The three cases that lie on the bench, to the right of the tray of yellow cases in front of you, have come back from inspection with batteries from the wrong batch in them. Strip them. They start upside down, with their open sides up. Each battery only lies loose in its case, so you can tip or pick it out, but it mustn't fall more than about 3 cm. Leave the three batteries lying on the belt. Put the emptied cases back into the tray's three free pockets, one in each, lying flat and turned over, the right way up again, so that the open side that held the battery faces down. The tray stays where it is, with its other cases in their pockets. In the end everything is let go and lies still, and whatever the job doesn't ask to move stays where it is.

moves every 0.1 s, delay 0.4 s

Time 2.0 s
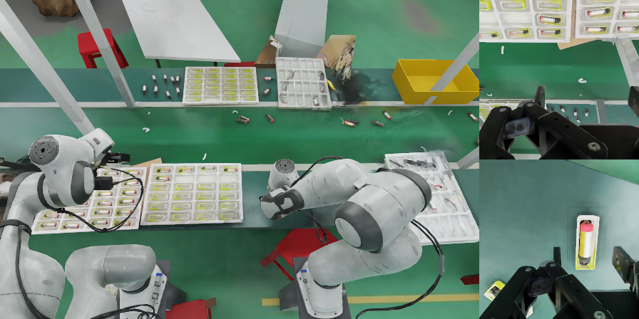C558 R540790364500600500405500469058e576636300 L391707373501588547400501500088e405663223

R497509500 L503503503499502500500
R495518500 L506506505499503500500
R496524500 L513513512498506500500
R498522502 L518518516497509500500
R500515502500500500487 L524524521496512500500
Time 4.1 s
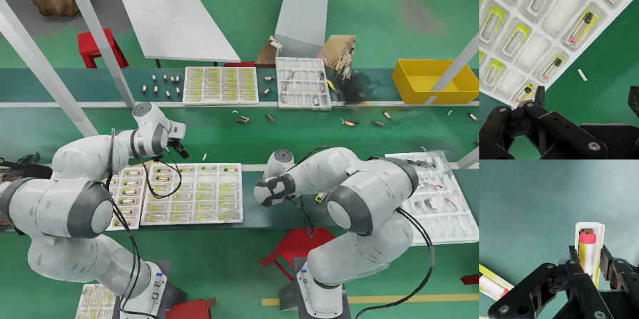C558 R530788377487599497404486475026e574638312 L442755414521596516442500582088e408636302

R479493529498503515490 L524512512505509485500
R479493530498503516490 L525510512506510483500
R485495516498502509490 L520505507505508488500
R479492536499503517490 L526513511505508481500
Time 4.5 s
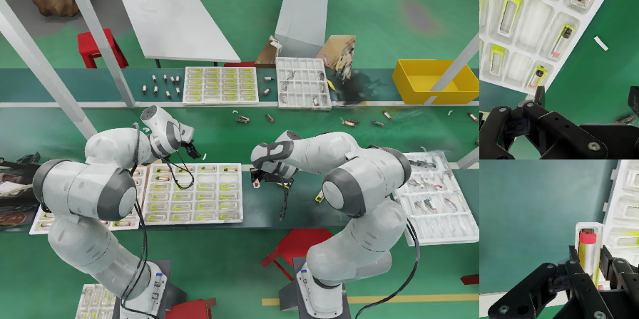C558 R517783396455589492412454485026e575642322 L457763421542589518461500592088e416640313

R476493542498505521490 L535514512506513475500
R467489551498506527490 L538515518506514469500
R473493547499505524490 L533518516504512471500
R476493537500504519490 L531509512503510474500
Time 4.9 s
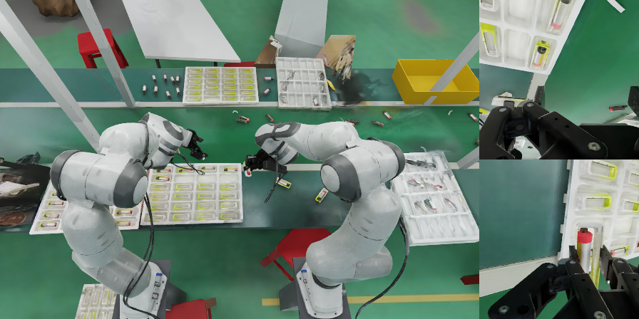C558 R510780406439579492421439490026e579649334 L466767424562577517473501596088e419646325

R477492533500503516490 L525507510502508478500
R484496522500502511490 L516505507501506485500
R491498515500502508490 L511503505500504490500
R496499505500501503490 L506500502500502495500
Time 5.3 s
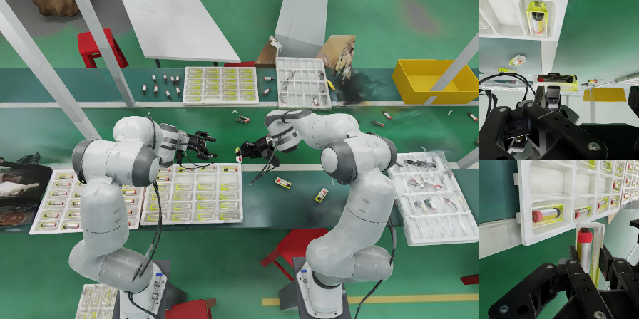C558 R499777424417555496445417498026e583658347 L479772430589546508490501600088e419657340

R497498502 L503499501
hold
hold
hold
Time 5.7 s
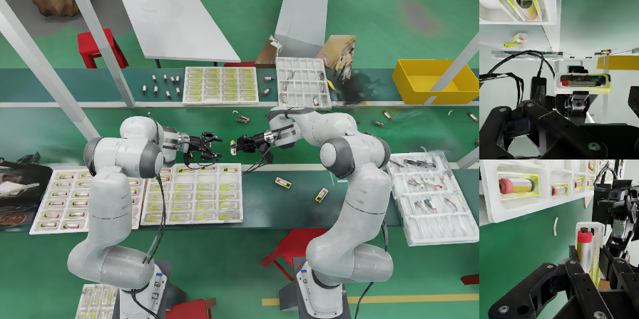C558 R494775432409542498458409500026e586666354 L485775432596527502498500600088e417668351

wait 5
L504502501
L508504502
L512505503
L514506503
L515505502
L514505501
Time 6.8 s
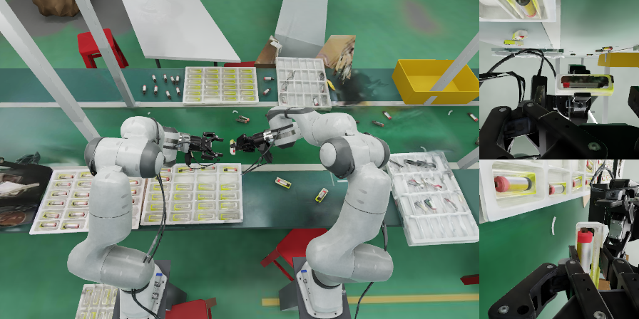C558 R493775432409542498458409500026e586666354 L486775432597525501498500600088e417669351

L511503501
L509502501
L505502501500499501460
L502502501500499501460
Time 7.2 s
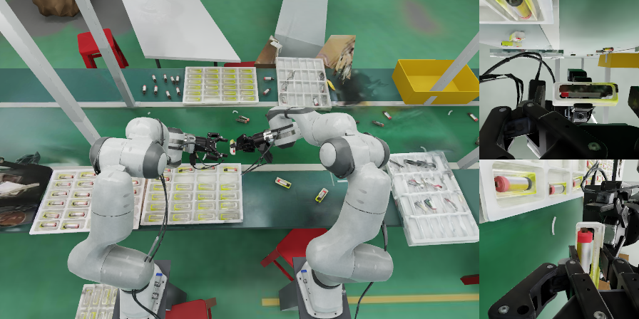C558 R493775433409542498458409500026e586666354 L493777433597525501499500600088e419671352

L500500500500500500460
L500499500500501500460
R500500500500500500533 L500499499500501500460
R501500500500500500533 L501500499500501500460
